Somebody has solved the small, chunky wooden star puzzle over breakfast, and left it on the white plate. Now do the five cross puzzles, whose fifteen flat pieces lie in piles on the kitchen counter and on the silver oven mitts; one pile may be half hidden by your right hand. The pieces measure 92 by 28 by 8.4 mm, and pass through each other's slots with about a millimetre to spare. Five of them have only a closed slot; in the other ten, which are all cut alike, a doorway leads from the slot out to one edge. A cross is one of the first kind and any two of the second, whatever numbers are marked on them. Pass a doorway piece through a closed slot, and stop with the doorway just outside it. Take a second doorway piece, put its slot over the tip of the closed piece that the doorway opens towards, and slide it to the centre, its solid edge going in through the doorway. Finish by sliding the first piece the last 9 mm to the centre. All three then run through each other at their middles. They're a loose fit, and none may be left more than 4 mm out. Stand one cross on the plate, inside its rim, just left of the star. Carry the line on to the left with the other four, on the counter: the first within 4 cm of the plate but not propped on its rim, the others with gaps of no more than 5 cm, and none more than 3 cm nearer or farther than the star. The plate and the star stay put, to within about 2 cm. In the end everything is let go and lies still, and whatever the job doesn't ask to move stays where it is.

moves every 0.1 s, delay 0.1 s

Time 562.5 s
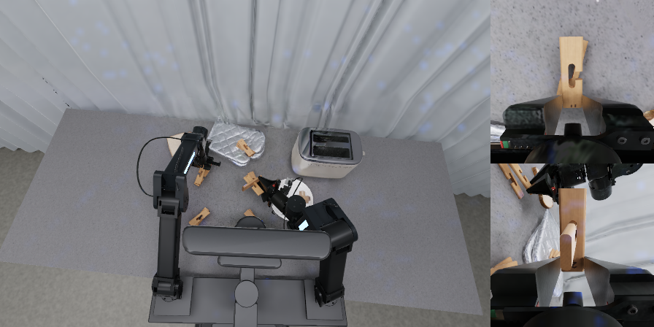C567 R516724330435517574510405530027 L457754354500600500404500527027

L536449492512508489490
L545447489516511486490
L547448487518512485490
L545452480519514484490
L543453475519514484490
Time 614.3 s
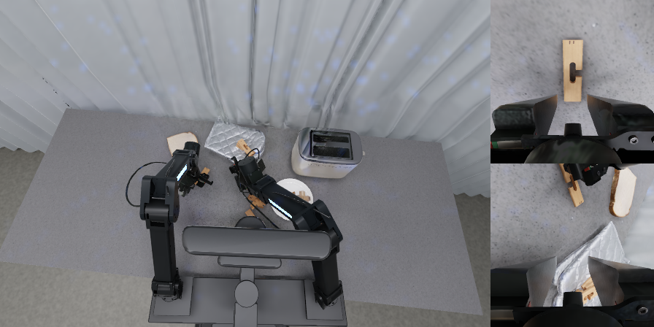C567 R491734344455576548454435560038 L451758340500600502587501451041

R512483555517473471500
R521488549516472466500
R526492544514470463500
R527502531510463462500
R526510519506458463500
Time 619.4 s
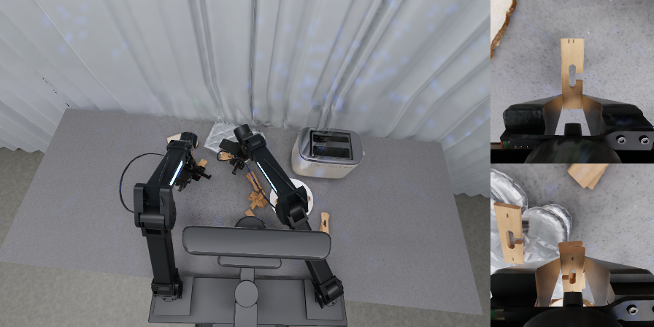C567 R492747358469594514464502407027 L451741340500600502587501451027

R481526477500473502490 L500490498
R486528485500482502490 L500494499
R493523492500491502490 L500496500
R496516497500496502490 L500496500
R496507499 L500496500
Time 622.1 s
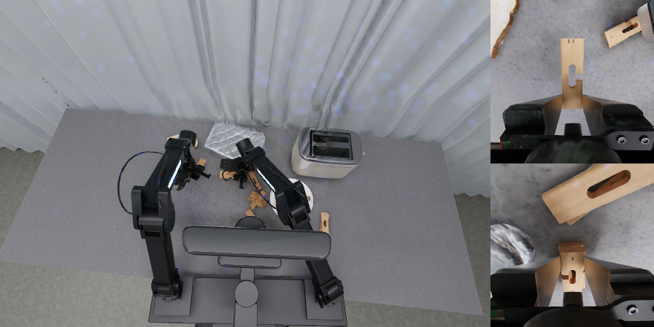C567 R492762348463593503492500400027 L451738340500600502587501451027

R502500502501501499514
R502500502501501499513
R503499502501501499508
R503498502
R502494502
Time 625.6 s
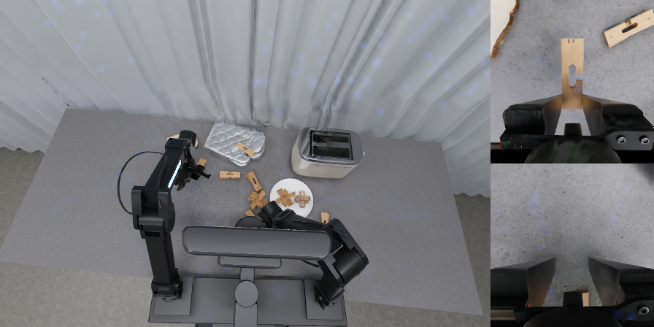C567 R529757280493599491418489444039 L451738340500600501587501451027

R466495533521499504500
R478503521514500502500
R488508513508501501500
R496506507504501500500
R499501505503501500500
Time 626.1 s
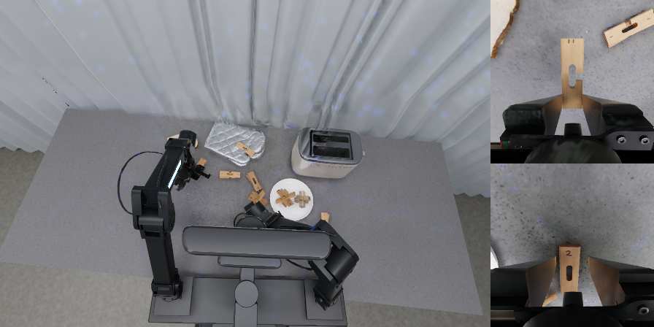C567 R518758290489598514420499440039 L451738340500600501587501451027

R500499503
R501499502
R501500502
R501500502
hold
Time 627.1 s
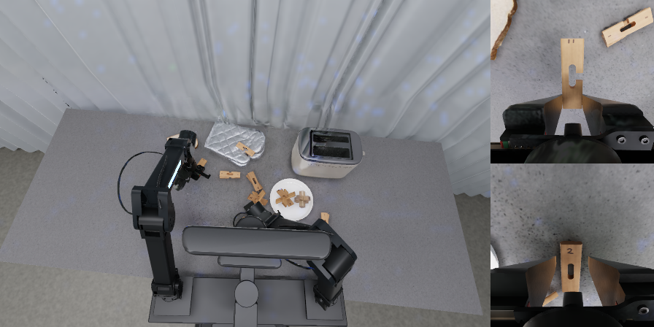C567 R517759291489598516419501441039 L452737340501600501585500448027

R500513501 L536502491499535491490
R500509501 L546500488500546487490
R500505501 L550498485501553485490
R500502501 L550497481503552485490
L549496480504549485490
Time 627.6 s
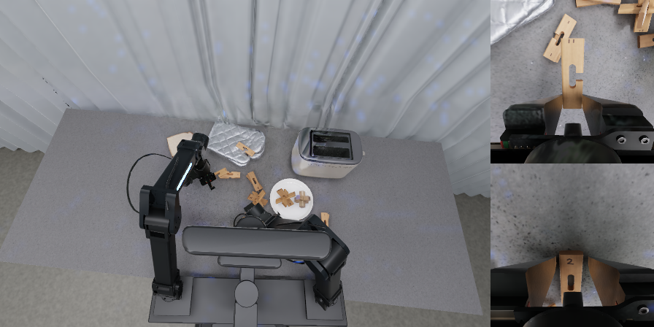C567 R517763291489598516419501441039 L470738334518598494536488408027

L543495481504535489490
L537493482503523492490
R500500500500499500477 L525494487502511496490
R500500500500499500477 L517495492502505498490
R500500500500499500488 L508498498
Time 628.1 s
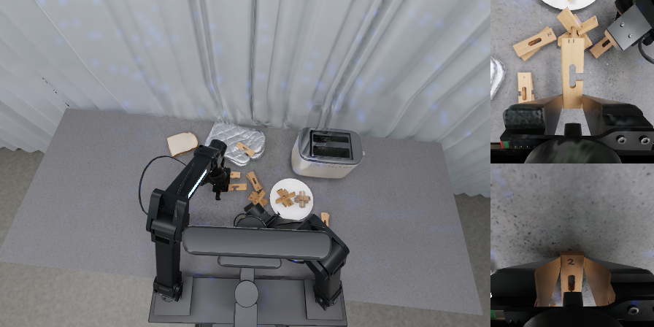C567 R518763291489598517419501441028 L487735324528595487492489401027

R500500500500500500490 L503499501
R500500500500500500490 L501500502
R500500500500500500490 L501500502
R499497500 L501500502
R498495499 L501500502
R496488497
R493482497
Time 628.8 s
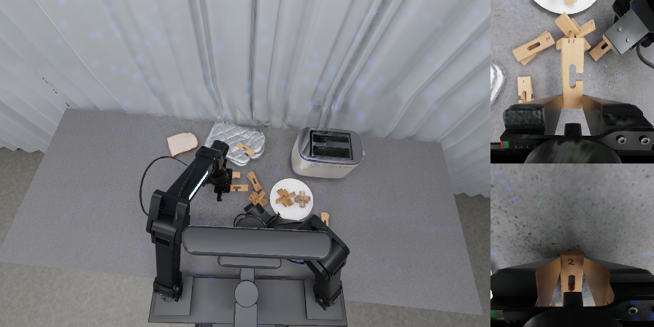C567 R518763291489598516420501441027 L489735324528595488490490401027

R504484492495496504490
R519490487491492506490
R531498482490484515490
R533501480493476524490
R520490497508471530490
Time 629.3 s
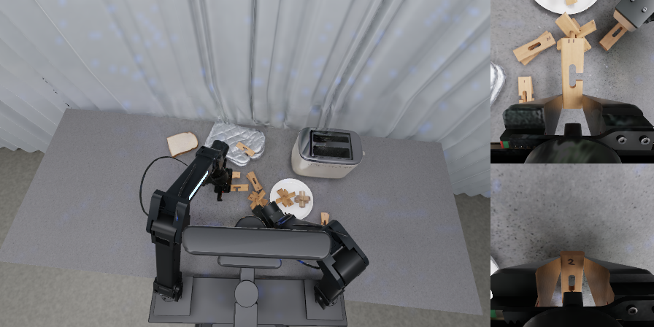C567 R526759285476597504427484433027 L489735324529595488491490401027

R505477513522468534490
R493464533534468529490
R488458542541470522490
R484453548544473516490
R484452550544475512490
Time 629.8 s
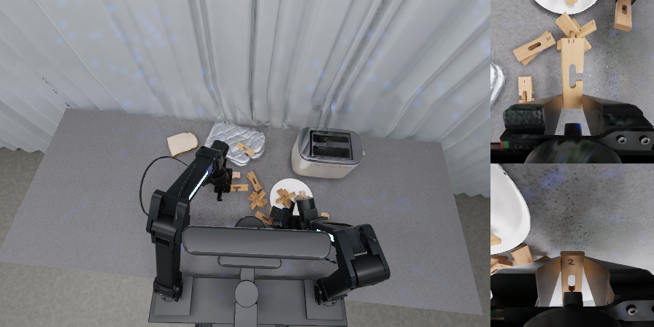C567 R529748296436575518469497405027 L489735324529595488491490401027

R483452549545476508490
R482453546547477506490
R480458542549477504490
R478461539550476502490
R478473531550477501490
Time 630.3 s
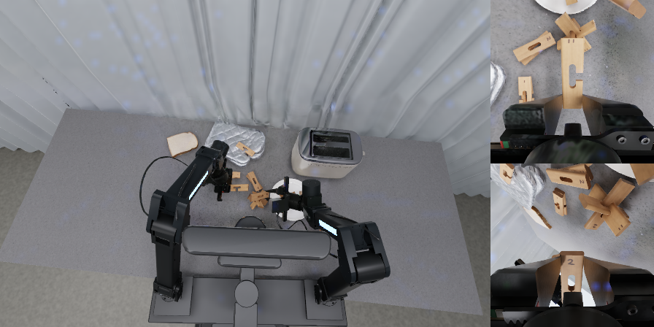C567 R522729319420547538501563423027 L489735324529595488491490401027

R479484522548478500490
R484497510540482500490
R487502504534485500490
R491505498524489500490
R493504497517492500490
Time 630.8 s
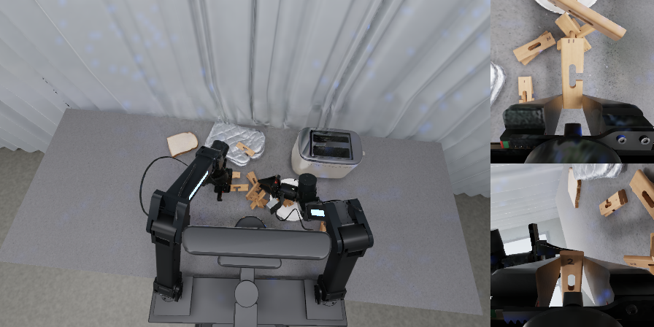C567 R516727327411525537518596478027 L489735324529595488491490401027

R495501497509495501490
R497500497503497501490
R498498497
R498499497
R498499498
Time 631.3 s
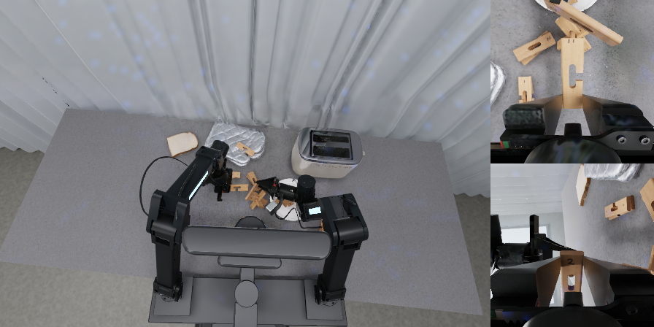C567 R515728327409521536519598490027 L489735324529595488491490401027

R498500497
R499500498
hold
hold
hold
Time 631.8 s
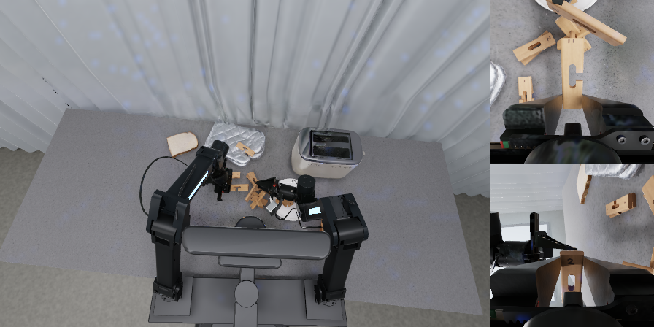C567 R514728326408521534518598490027 L489735324529595488491490401027

hold
L503499499
L506497498501500499490
L507497497
L507498497
L505500498
L504500498
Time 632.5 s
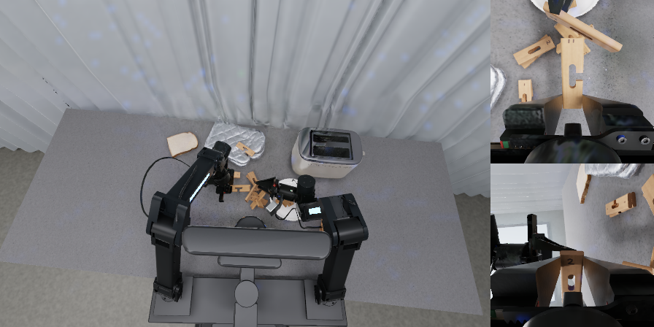C567 R514728326408521534518598489027 L491734323529595489491491401027

L503501499
L503503499
L503504499
L503505498
L502501499500500502490
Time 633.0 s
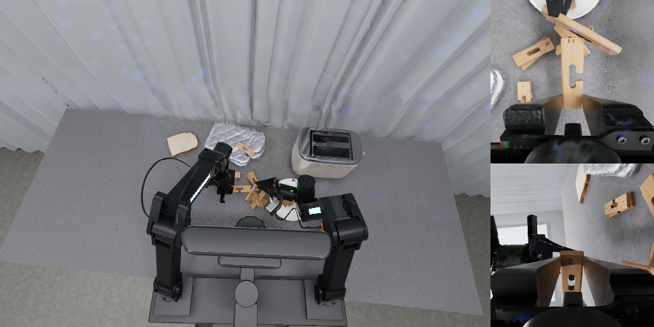C567 R515728326408521534519598489027 L491735323529595489491491401027

R499498500 L501498499500500504490
R499497500 L500495499500501506490
R499498500 L499493498500501506490
L498494498499500505490
L497494498499500504490
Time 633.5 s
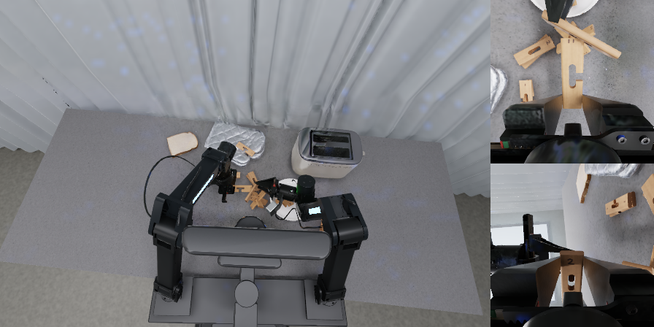C567 R514728326408521534518598490027 L492733323523597490491492401027

L497498496
L497502493
R501502501 L498502495500503499490
L498502498501506499490
L500501502502511499490
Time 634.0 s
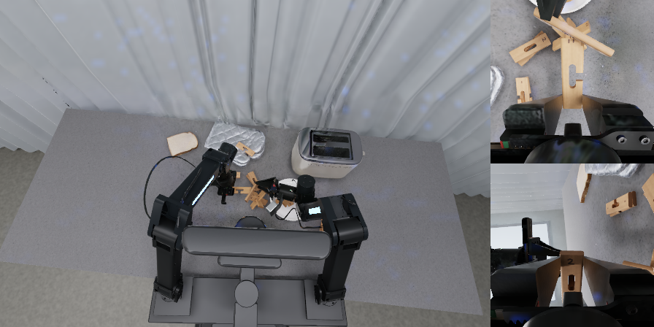C567 R514728326408521534518598489027 L491732321520597490489492401027

L501500505502514499490
L502501506501516499490
L503501506501515498490
L503501503501513498490
L503502502500511499490
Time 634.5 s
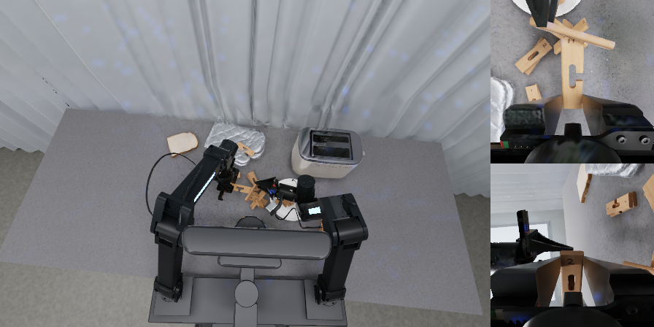C567 R514727326408521534518598490027 L492732324520598491470497405027

L504501501500509499490
L504500501500508499490
L505501501499508499490
L506501501499508499490
L507501501500508498490
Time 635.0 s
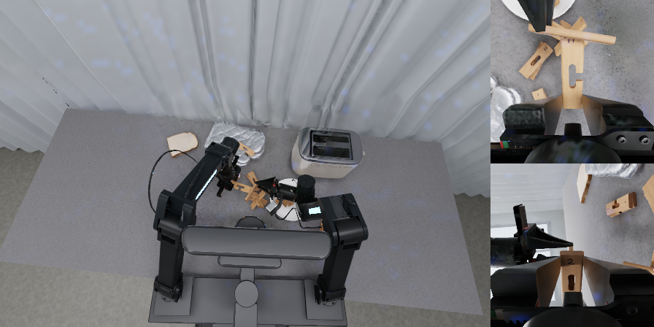C567 R514728327408521534518598490027 L493732327520598491459499409027

L508500501500508498490
L508500501499507498490
L509500500499506498490
L509500500500506498490
L507500499500504498490
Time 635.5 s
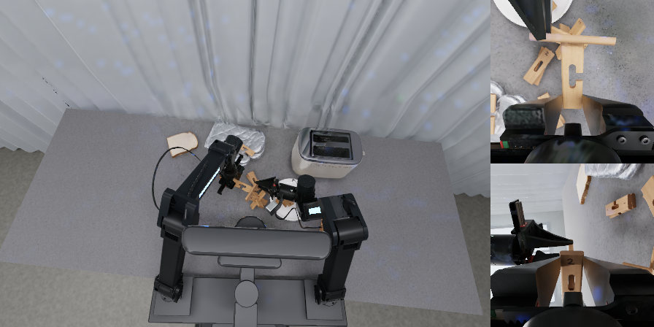C567 R514728327409521535518598490027 L495732328519598490450501413027

L504500499
L503501500
L503501500
L503501500
L503501499
L502500499
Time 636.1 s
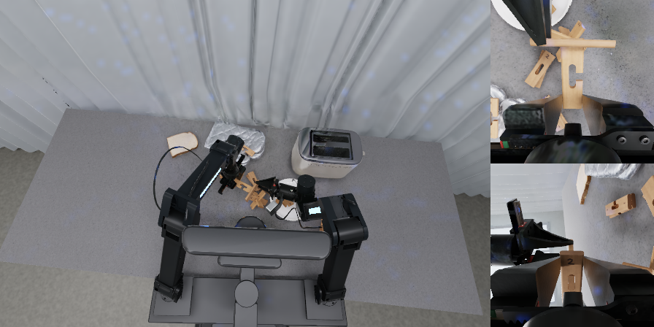C567 R514728327409521535518598489027 L496732328520598490448501414027

hold
hold
hold
hold
hold
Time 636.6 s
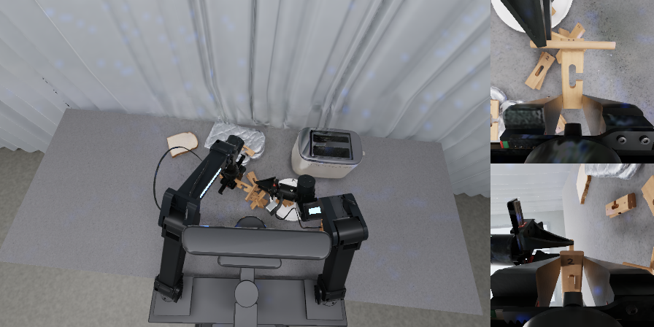C567 R514728327408521534518598490027 L496732328520597489448501415027

L505499498499502500490
L511499495499503499490
L515497493
L514497493
L508498496
L506497498
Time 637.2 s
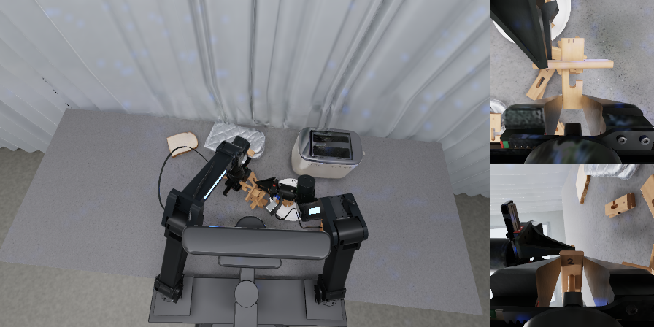C567 R514728327409521534519598489027 L502731325522597487445501417027

L507497498
L508497497
R499498499 L505497499
R499498500 L504497499
L505497499
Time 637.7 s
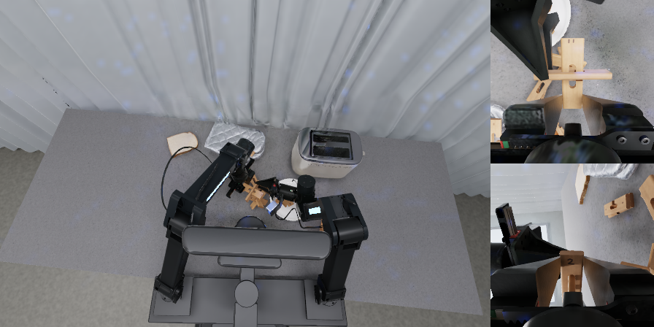C567 R515728327409521535519598489027 L504731323521597486445500416027

L506497499
L504498498
L503498498
L502498498
L501498499
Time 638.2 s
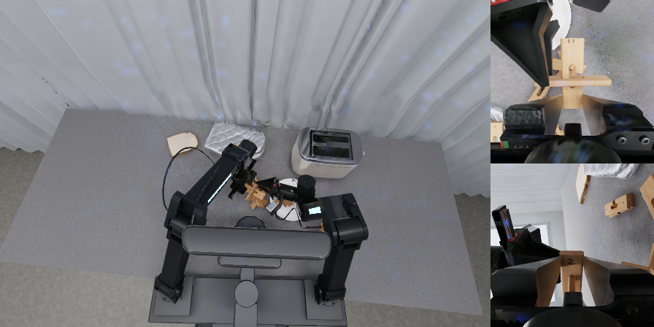C567 R515728327408521534518598489027 L506730322521597487445500416027

hold
hold
hold
hold
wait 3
L499500500501500500516
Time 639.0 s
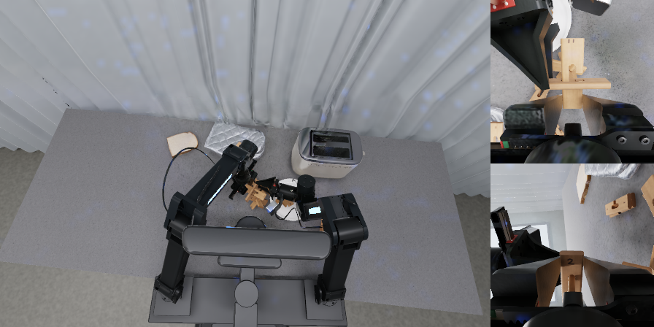C567 R514728327408521534518598489027 L507730321521597487446501416027

R501500500 L499500500501500500516
L499499501500500500511
hold
L498497499
L497495499
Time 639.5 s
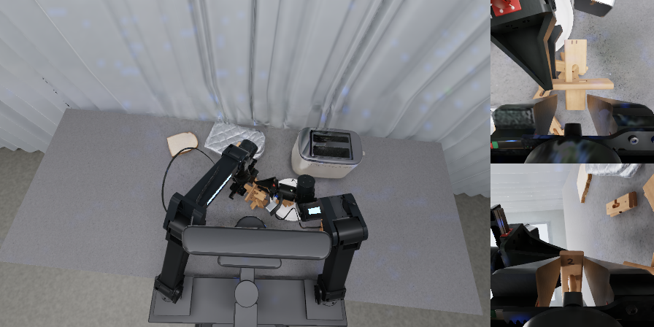C567 R514728326408521534518598490027 L507729322522597488446502416041

L496489501
L496484501
L493481506503511500500
L491480510505522500500
L489493515509538500500
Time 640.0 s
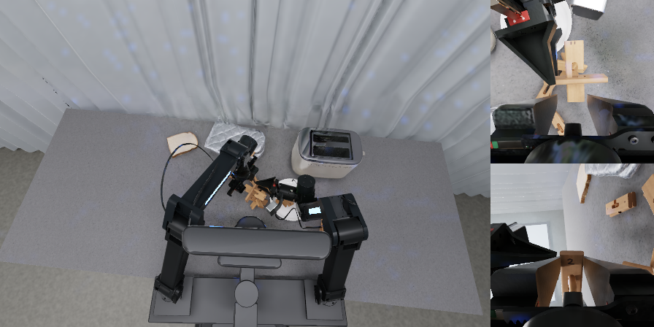C567 R514728326408521534518598489027 L506722324522597489439505421041

L488509516511550501500
L489518518512558502500
L491520520513561502500
L491521520512562502500
L491521521511563502500
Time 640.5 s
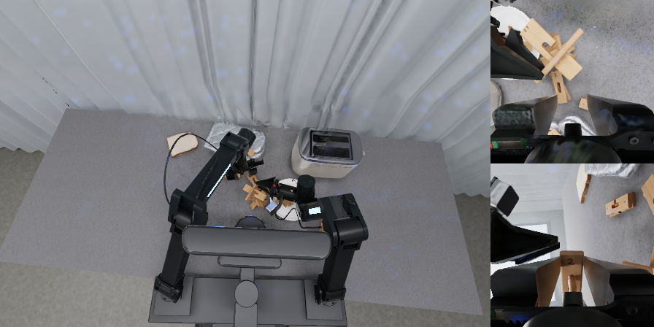C567 R514728326408521534518598489027 L502726332514599491401513490041

L490522522510563502500
L490522522509563502500
L491523521508563503500
L491523520507563503500
R505495500498506501490 L492527519505560503500
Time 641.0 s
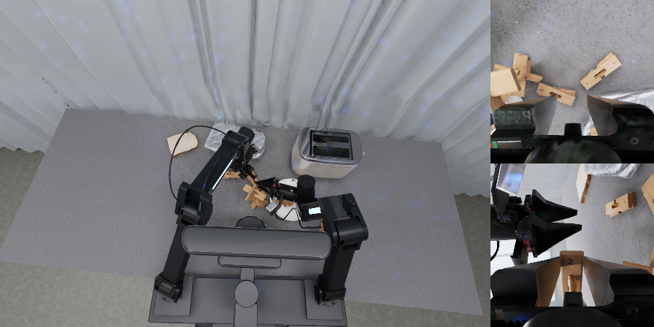C567 R514728326408521534518598489027 L497736341504600496437506577041

R510489500496512503490 L492531519504557503500
R516484501494517506490 L494535514503544503500
R520483501493521509490 L497537510502533502500
R522485499494521511490 L500530506501519500500
R521485499495520512490 L500523503500510499500
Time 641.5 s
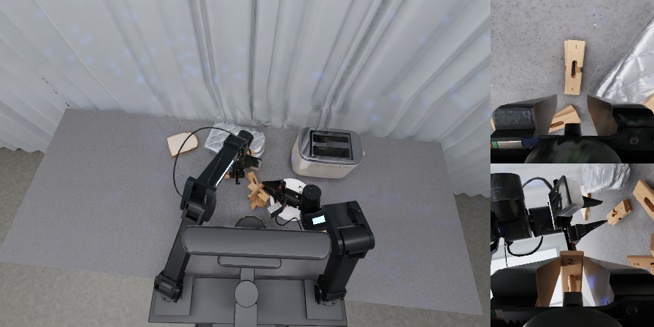C567 R521724325417519553508597478027 L494751348498600500501500600041

R518487499497516511490 L501512502500504499500
R515489498498513510490 L501507501
R511492499499509508490 L501504499
R507495499499506506490 L501503499
R504497500500503504490 L501503499
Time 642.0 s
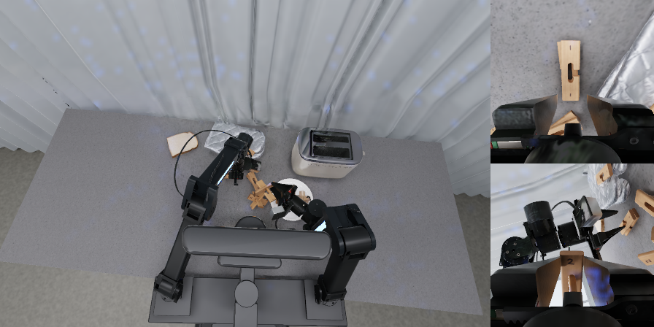C567 R528720323428511569490596474027 L494755348498600501507499600041

R502498500 L502503500
L502502499
L501502499
hold
hold
